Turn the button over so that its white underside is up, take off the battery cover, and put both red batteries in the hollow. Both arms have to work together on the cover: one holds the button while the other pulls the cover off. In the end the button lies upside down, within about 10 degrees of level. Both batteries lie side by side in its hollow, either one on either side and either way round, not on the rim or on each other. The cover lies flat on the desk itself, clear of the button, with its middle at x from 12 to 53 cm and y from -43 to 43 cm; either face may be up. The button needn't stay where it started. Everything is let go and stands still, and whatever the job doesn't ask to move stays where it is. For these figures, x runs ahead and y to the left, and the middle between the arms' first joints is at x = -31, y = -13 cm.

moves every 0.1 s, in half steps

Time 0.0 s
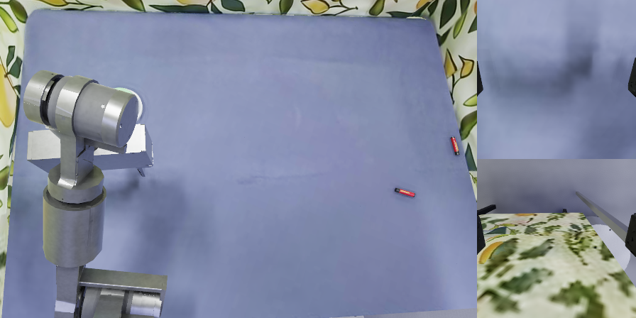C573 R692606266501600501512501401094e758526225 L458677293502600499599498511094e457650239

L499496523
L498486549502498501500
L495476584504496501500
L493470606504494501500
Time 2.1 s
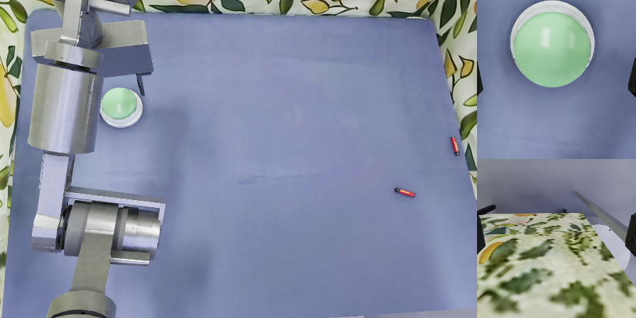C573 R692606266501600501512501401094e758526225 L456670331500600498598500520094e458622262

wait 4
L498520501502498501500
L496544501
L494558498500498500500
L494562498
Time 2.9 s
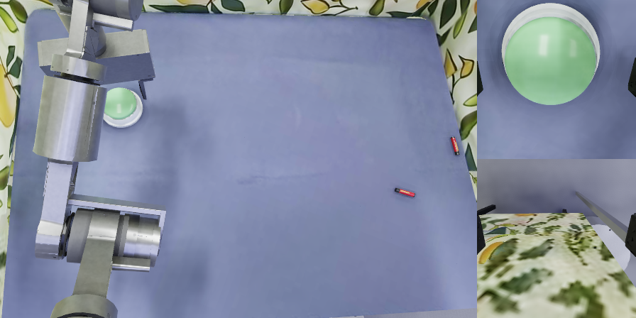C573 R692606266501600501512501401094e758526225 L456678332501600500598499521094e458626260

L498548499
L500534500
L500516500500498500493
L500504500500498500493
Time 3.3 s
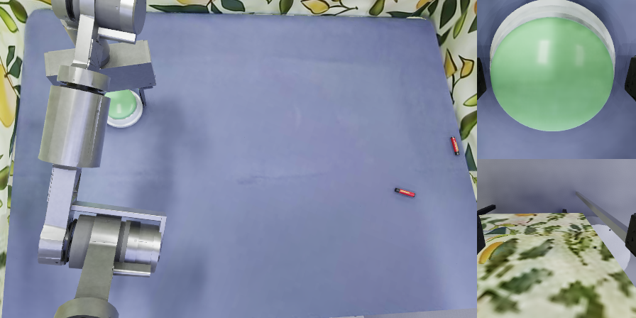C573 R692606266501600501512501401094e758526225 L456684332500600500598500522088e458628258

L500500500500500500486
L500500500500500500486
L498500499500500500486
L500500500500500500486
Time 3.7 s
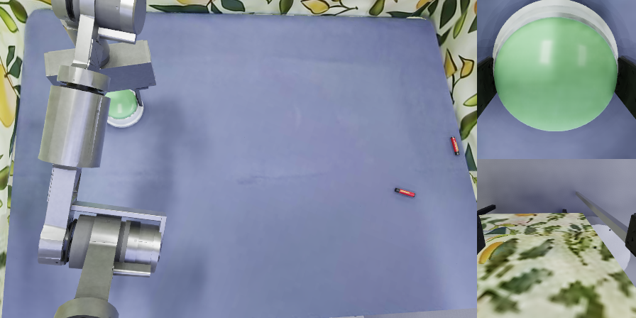C573 R692606266501600501512501401094e758526225 L456684332500600500598500522073e458628258

L500500500500500500486
L500500500500500500493
L499500502500500500493
L499500502500500500493
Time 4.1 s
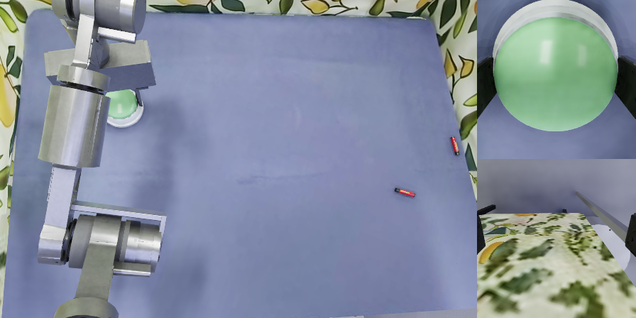C573 R692606266501600501512501401094e758526225 L456684332500600500598500522073e458628259

hold
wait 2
L500474500
L501448498
L540436485496500478490
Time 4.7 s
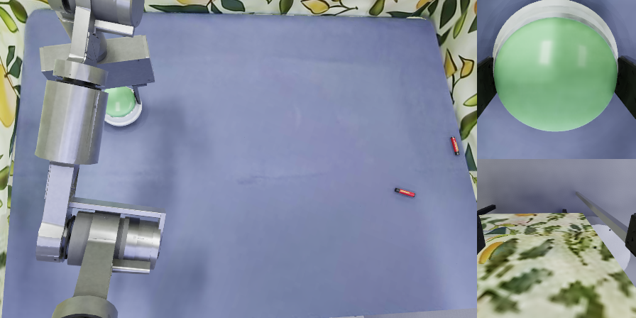C573 R692606266501600501512501401094e758526225 L457678330503600498598497522073e458626260

L580434472493500454490
L603444462491500441490
L615454457490502436490
L618458456491502434490
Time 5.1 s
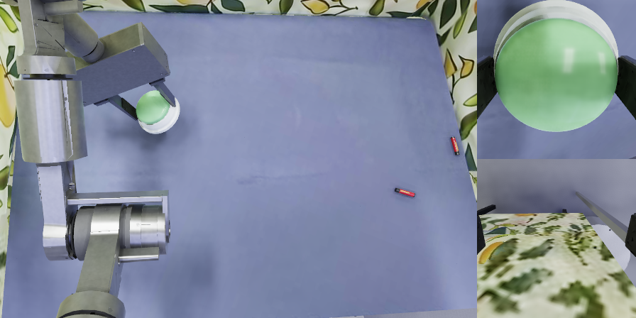C573 R692606266501600501512501401094e758526225 L479667323545589492588458523073e462625260

L618458456491500434490
L618458456489500434490
L618458454489502432490
L616458454491502433490
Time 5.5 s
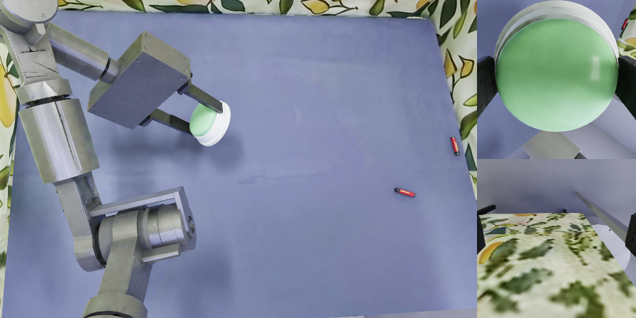C573 R692606266501600501512501401094e758526225 L504657314581556487558423527073e471631257

L616458454491500434490
L616458456489500434490
L616458456489500432490e568548456
L614458455491500434490e569548450
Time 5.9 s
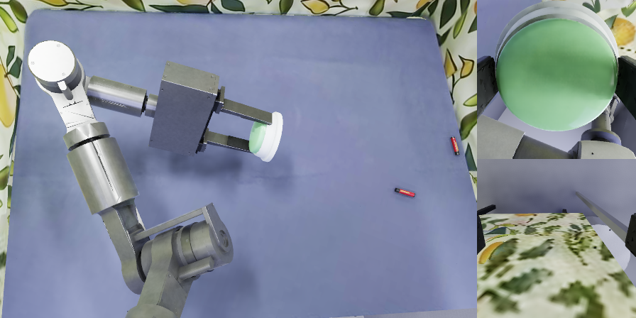C573 R692606266501600501512501401094e758526225 L528648304598511484515407533073e486639250

L610460454490502436490
L593464463491502445490
L576470469493500454490
L553478478495500469490e533522466
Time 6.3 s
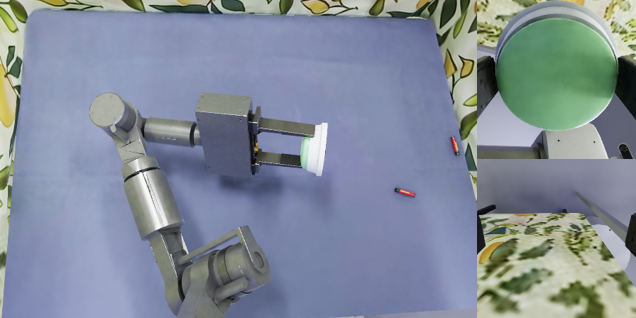C573 R692606266501600501512501401094e758526225 L546641297595473484481410538073e499645242

L536486486496500478490e515522471
L517496493497500489490
L505500497
hold
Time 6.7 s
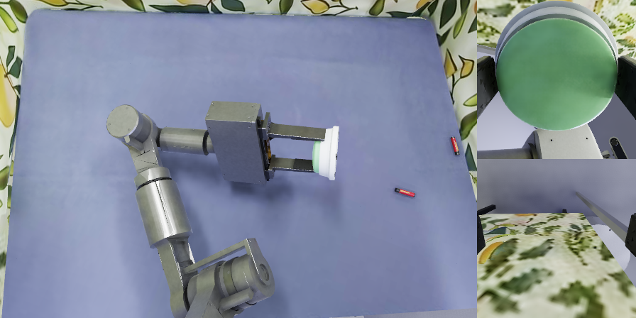C573 R692606266501600501512501401094e758526225 L549640296593466485475412540073e500647239

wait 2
R502512494497502503500e505506497
R506546481486508511500e516526488
R510588459475516520500e530548476
R514624433465526527500e541568460
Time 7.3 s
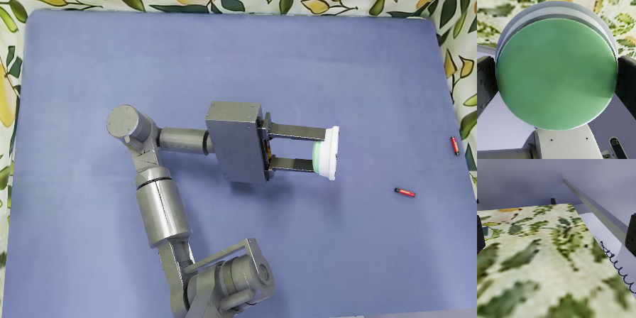C573 R694619260490599489504490401094e763533221 L549640296593466485475412540073e500647239

R509648407459534533500e546584443
R500660381455540539500e546590424
R491658357455548539500e538590407
R482644340457552533500e528582394
